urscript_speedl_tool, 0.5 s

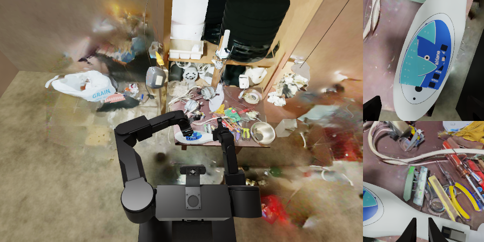R 232 1108 595, -16 73 67, 97 1 23, 11. L 52 1109 603, 30 95 5, 29 -4 -96, 84. Camera 1233, 1 86 52, 100 -1 0

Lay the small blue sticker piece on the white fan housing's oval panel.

speedl(in_tool([-0.023, 0.006, 0.017, -0.01, 0.01, -0.01]), a=5) # right
rq_move(228) # right
speedl(in_tool([-0.025, -0.005, -0.002, 0.00, 0.08, -0.01]), a=5) # left
rq_move(24) # left
